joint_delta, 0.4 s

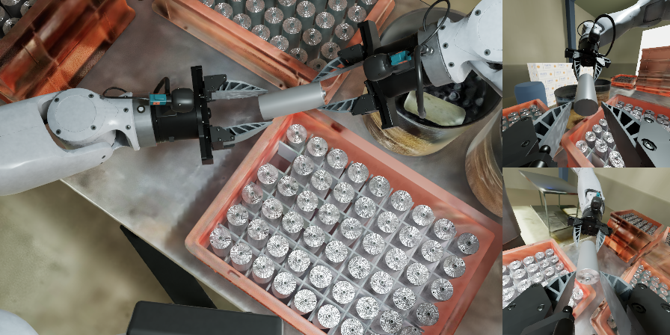R joints 35 -42 -55 -90 71 -26 59, 403 -93 287, -12 80 -59, 92 31 25, 34. L joints 15 -28 16 -110 -70 -22 -22, 382 -14 258, 26 -97 -5, -97 -26 0, 47. Camera 69 -32 999, 29 3 -96, 11 -99 0

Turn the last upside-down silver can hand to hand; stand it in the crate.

R500500500500500500500486 L503521504499502491484501
